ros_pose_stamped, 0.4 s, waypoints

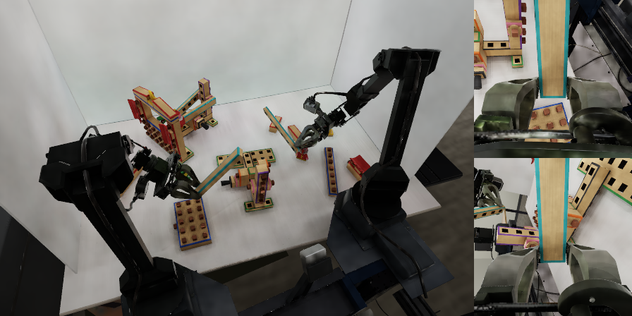R 281 -227 157, -6 91 -40, 30 -37 -88, 31. L 206 137 205, -42 -65 -63, -90 38 21, 31. Camera -220 190 828, 60 -24 -76, -38 -92 -1
right_pose: {position: {x: 0.2811, y: -0.2271, z: 0.1566}, orientation: {x: -0.826, y: -0.142, z: -0.056, w: 0.543}}
right_gripper: {position: 0.0307}
left_pose: {position: {x: 0.2056, y: 0.1368, z: 0.2046}, orientation: {x: 0.536, y: -0.726, z: 0.153, w: 0.402}}
left_gripper: {position: 0.0310}

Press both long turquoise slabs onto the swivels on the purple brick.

right_pose: {position: {x: 0.1905, y: -0.1554, z: 0.1314}, orientation: {x: -0.713, y: 0.027, z: -0.086, w: 0.695}}
right_gripper: {position: 0.0000}
left_pose: {position: {x: 0.2015, y: 0.0775, z: 0.1861}, orientation: {x: 0.673, y: -0.391, z: 0.051, w: 0.625}}
left_gripper: {position: 0.0000}
